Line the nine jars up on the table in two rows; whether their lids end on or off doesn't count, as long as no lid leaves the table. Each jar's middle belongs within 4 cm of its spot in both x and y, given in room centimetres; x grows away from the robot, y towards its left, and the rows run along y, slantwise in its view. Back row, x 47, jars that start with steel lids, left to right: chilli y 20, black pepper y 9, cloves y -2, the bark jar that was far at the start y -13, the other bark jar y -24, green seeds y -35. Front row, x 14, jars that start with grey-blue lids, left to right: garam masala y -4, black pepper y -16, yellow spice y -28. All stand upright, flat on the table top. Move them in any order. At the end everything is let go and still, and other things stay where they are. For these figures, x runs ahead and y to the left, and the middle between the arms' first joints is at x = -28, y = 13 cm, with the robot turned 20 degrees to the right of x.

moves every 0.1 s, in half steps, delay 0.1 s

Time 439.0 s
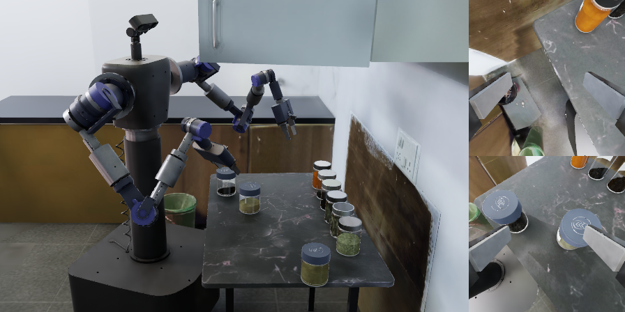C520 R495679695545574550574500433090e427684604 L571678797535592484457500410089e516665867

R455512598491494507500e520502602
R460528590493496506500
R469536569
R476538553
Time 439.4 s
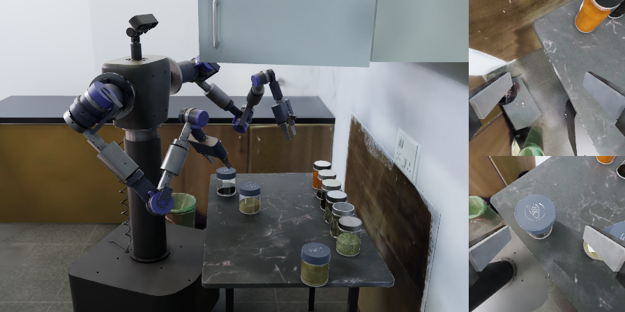C520 R486683715540579546576499435090e432684623 L571678797535592484457500410089e516665867

R488524523
R496506505
hold
hold
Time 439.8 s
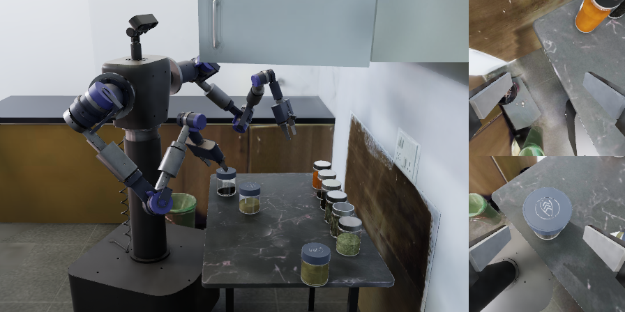C520 R483688719539580546576500436090e429686625 L571678797535592484457500410089e516665867

R505524504
R510548508
R508572508
R506588507
R515578517
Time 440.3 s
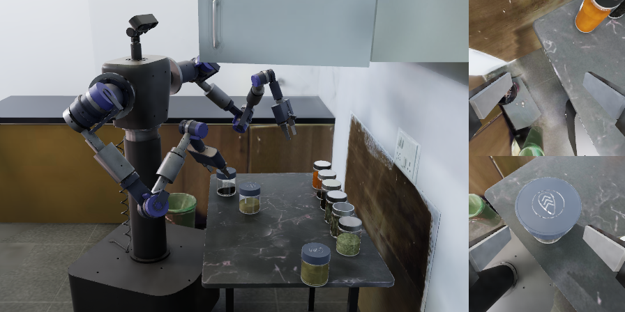C520 R485698722540579547576500435090e425688623 L571678797535592484457500410089e516665867

R523560527
R525538532
R525520532e504498532
R520510526e503498529
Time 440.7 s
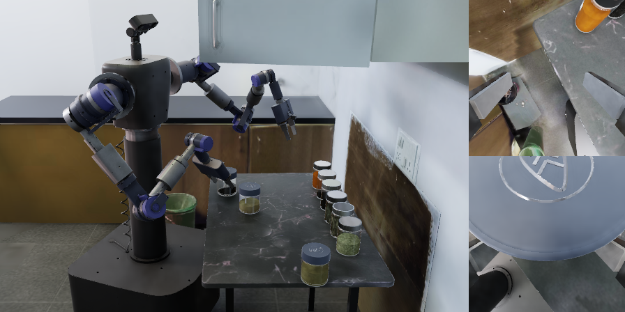C520 R490711726539580546576500435090e421690623 L571678797535592484457500410089e516665867

R513506521
R506502511500498500495
R503500503500498500495
R502500501500500500492
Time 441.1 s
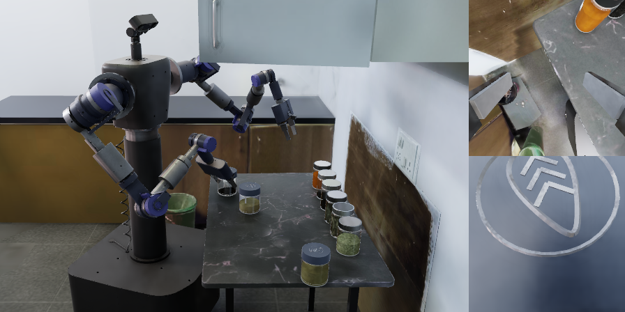C520 R492712730539580546576500435089e422689627 L571678797535592484457500410089e516665867

R500500500500500500495
R500500500500500500492
R500500500500500500495
R502478494500500500495
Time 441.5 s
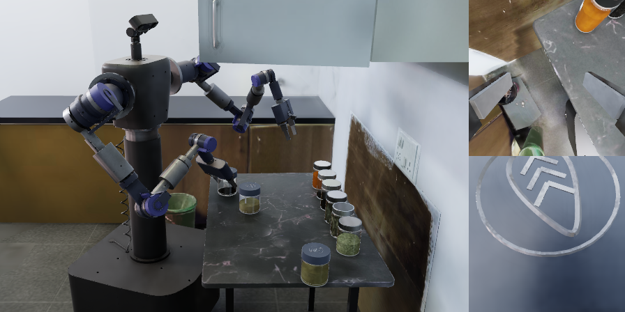C520 R492712730539580546576500435088e423689627 L571678797535592484457500410089e516665867

R503458488500500500495
R511430468500500500506
R519408449
R523396440500504500500
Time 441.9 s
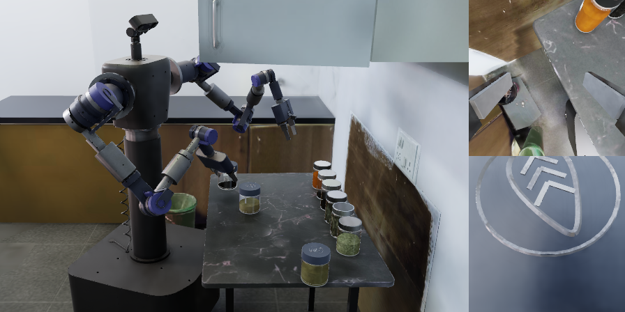C520 R493700726538580546577500436088e427686627 L571678797535592484457500410089e516665867

R523394436500506500500
R524410438501506498500e542472498
R524426438e533476494
R524458432500504500500
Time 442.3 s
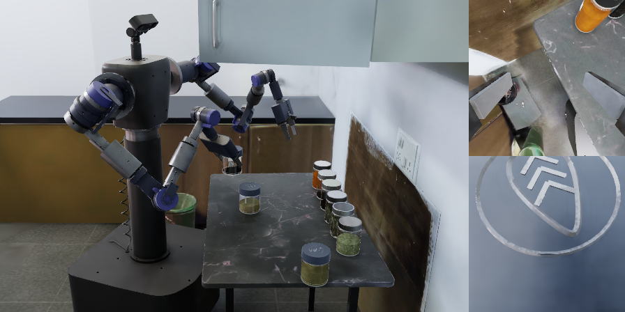C520 R498679712540580545574500433088e437680625 L571678797535592484457500410089e516665867

R526486427500506500500
R534498404500506500500
R539500386500506500500
R540502378500508500500
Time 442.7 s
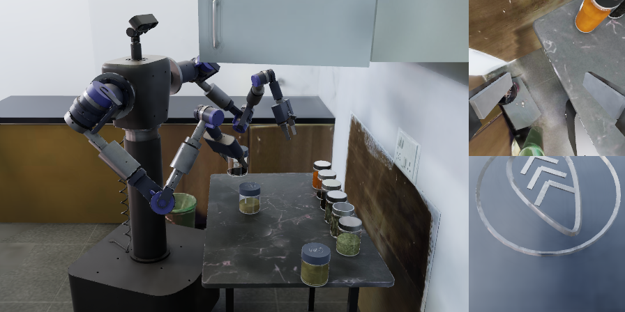C520 R505675694542580544572500431088e438679615 L571678797535592484457500410090e516665867

R541502376500508500500
R541500383500508500500e481496442
R538500388500508500500e483496452
R527506416
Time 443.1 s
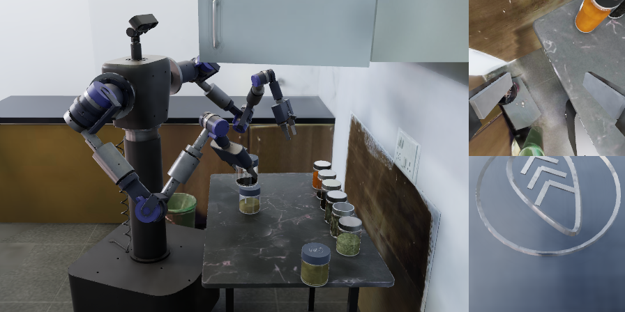C520 R514675669545579541568500427088e434678601 L571678797535592484457500410090e516665867

R518512442499504502500
R513542464
R507572479500504500500
R502600490
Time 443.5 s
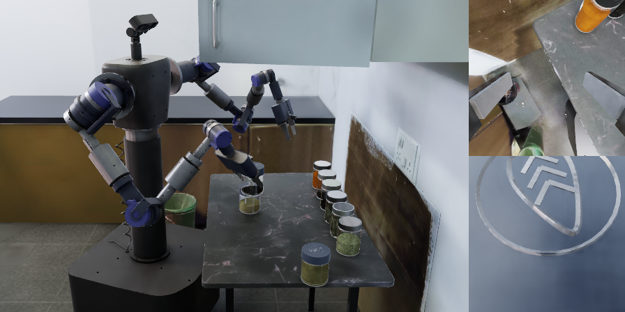C520 R518681658546579541566501425088e428680595 L571678797535592484457500410090e516665867

R497620497500504500500
R496602500
R496578498
R498552499
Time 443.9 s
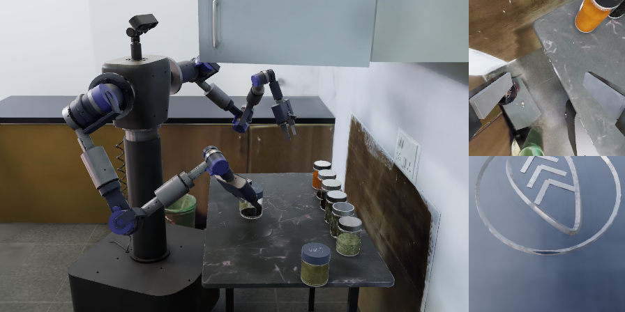C520 R517703657546579540565501424088e414686594 L571678797535592484457500410090e516665867

R500534500e483510510
R500524500e489508511
R499516502
R500508500
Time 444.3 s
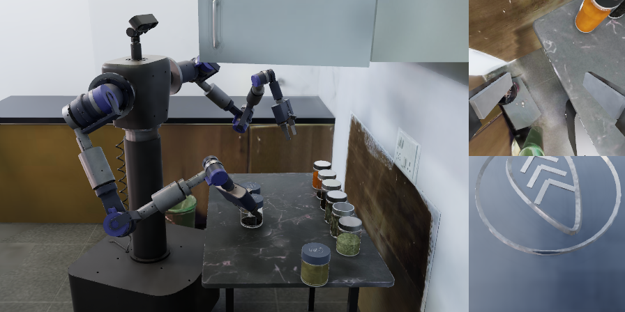C520 R517711655546580538564500423088e410688594 L571678797535592484457500410090e516665867

hold
hold
hold
R500500500500500500514
R500498500
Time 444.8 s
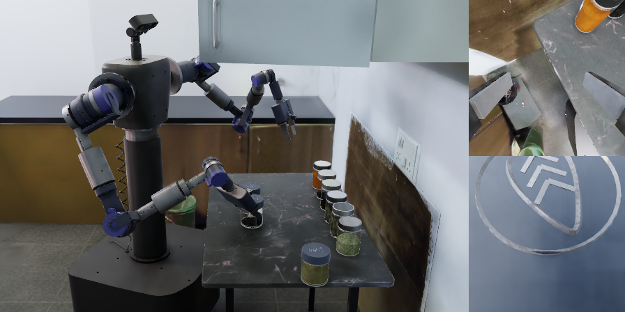C520 R517712655546580539564500423088e409688594 L571678797535592484457500410090e516665867

hold
hold
hold
hold
R479492483
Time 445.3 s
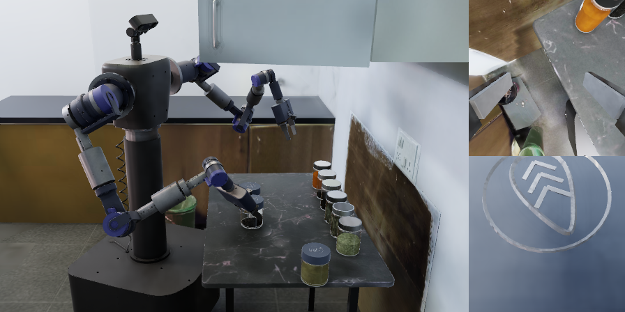C520 R517712655546580539564500423090e409688594 L571678797535592484457500410090e516665867

R458486465
R452468460
R453452457
R465436464500502500500
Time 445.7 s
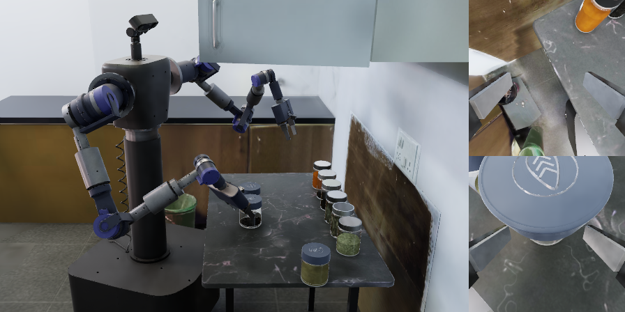C520 R509706650546579540565500424090e405688589 L571678797535592484457500410090e516665867

R479424467500506500500
R503432456498508499500
R527442440498512499500
R547444420500520500500
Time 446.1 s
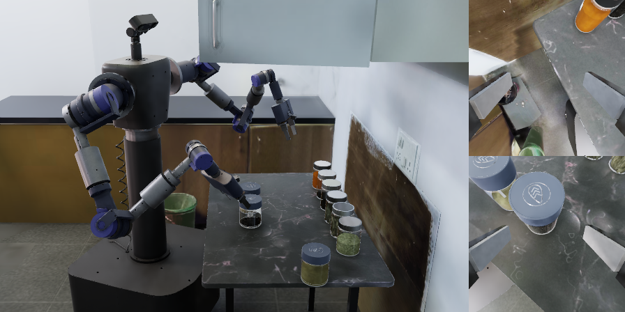C520 R507691641548579537561500421090e408684584 L571678797535592484457500410090e516665867

R557440405500524500500
R560448399500526500500
R562458398500530500500e539476490
R563476396500532500500e530482495
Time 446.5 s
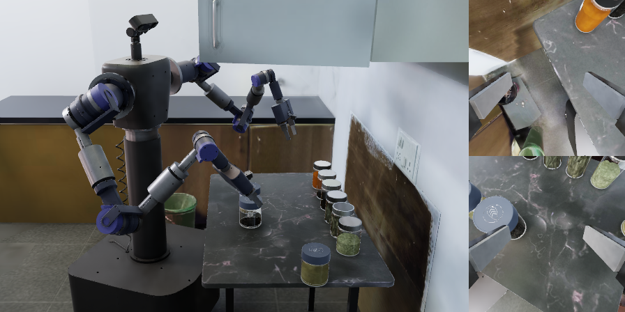C520 R519680621554580527545500411090e417678579 L571678797535592484457500410090e516665867

R564492394500532500500
R565498391498530499500
R566498389500530500500
R567498387500530500500
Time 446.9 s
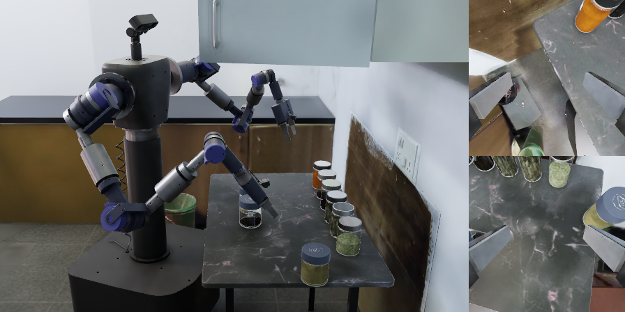C520 R533679598558580514523500403090e423674577 L571678797535592484457500410090e516665867

R569498388500526500500
R562514398500520500500
R556530407501516498500e521488502
R541538428500510500500e511496505
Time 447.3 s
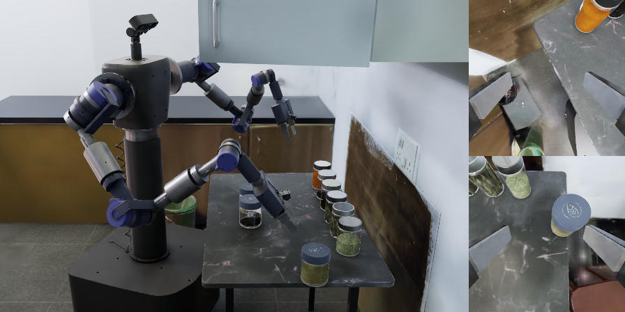C520 R547681574560580503505500400090e429669575 L571678797535592484457500410090e516665867

R529540451500506500500
R516522476
R502506494
hold
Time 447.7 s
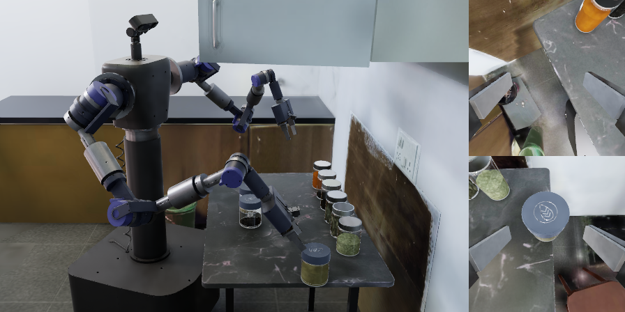C520 R552687564560580499500500400090e430668575 L571678797535592484457500410090e516665867

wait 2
R502524501
R504550502
R505574504
R508588506
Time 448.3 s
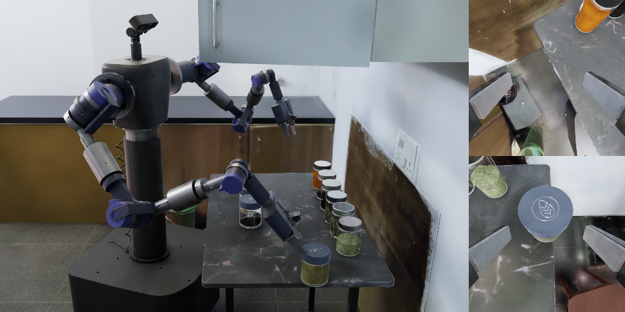C520 R553693564561579500500500400090e428670576 L571678797535592484457500410090e516665867

R523580503
R536564502
R540540504
R544518503
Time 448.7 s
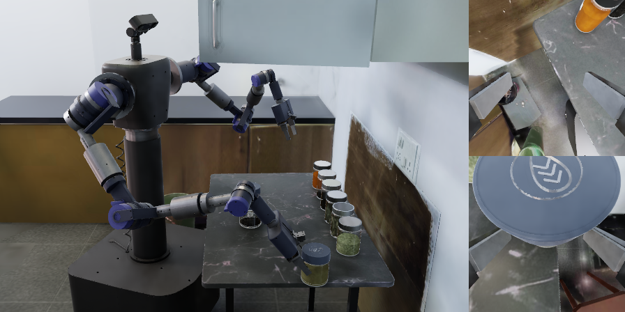C520 R558709565560580500500500400090e428673580 L571678797535592484457500410090e516665867

R535510499
R526502500
R513502499500500500495
R504502502500500500495
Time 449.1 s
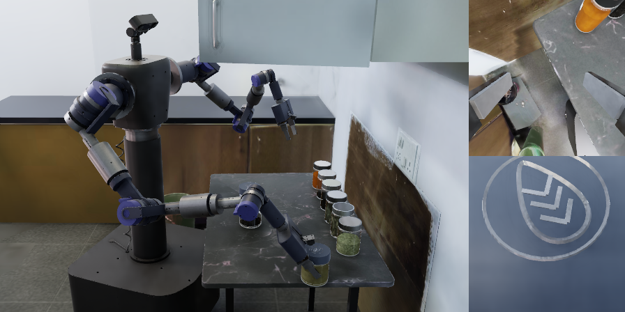C520 R565712565561580500500500400089e434670582 L571678797535592484457500410090e516665867

R500500500500500500492
R500500500500500500495
R500500500500500500492
R500500500500500500495
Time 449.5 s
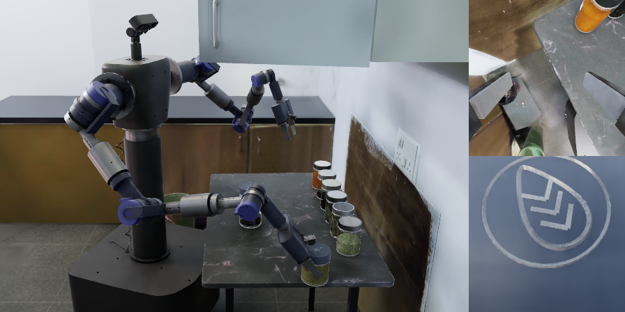C520 R565712565561580500500500400088e434670582 L571678797535592484457500410090e516665867

R495484507500500500495
R491470511500500500495
R473466534500496500506
R455466557500494500500
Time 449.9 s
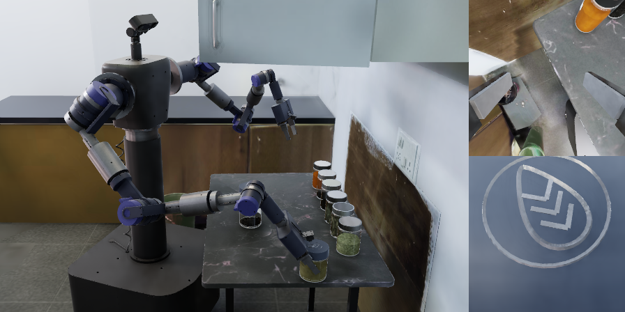C520 R563708568560580500501499400088e433671582 L571678797535592484457500410090e516665867

R443468574500486500500
R435468583500478500500
R431482586500474500500
R430498590500470500500
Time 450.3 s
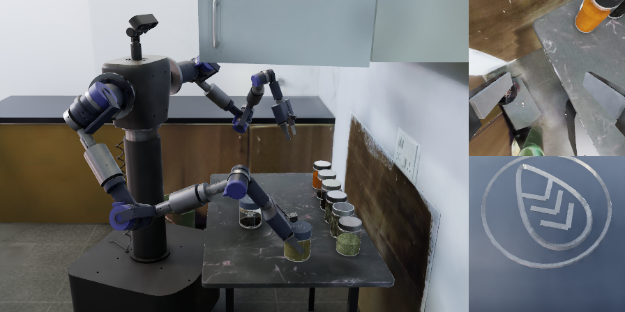C520 R551701585560580508514500401088e425676583 L571678797535592484457500410090e516665867

R424502594500468500500
R420504597500466500500
R422502598500470500500
R423502596501474503500e464524519
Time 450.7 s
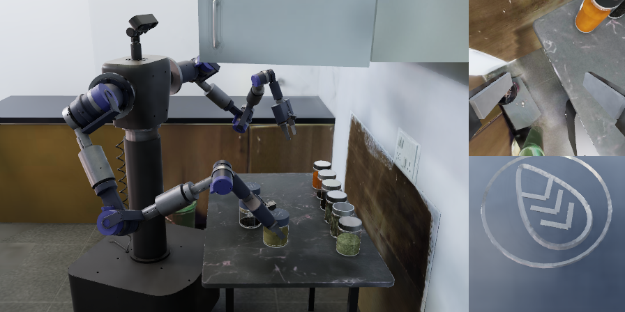C520 R535700606556579523537500407088e415681583 L571678797535592484457500410090e516665867

R436508581500480500500e467524523
R448516567500486500500
R459530552500492500500
R467542543
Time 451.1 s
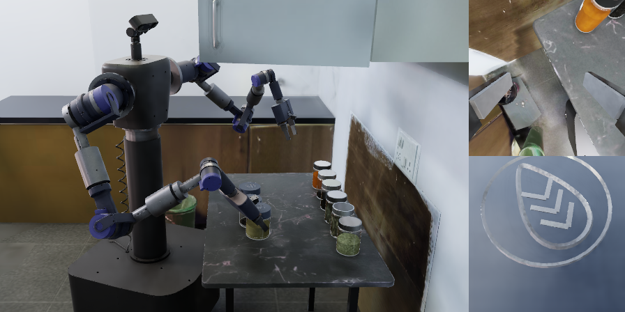C520 R522703621553580529549500413088e407685586 L571678797535592484457500410090e516665867

R479540524
R492532508
R499522502
R499516502
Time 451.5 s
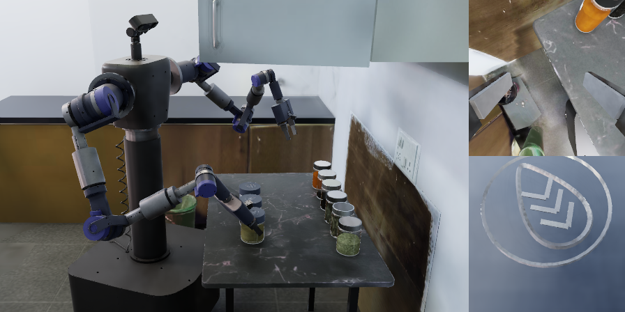C520 R518710626552580530550500413088e401688588 L571678797535592484457500410090e516665867

R500508500
hold
hold
hold
R500500500500500500514
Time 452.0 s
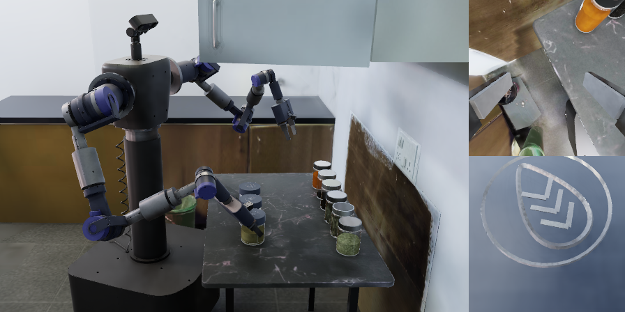C520 R518711626553580530550500413088e400688588 L571678797535592484457500410090e516665867

hold
hold
hold
hold
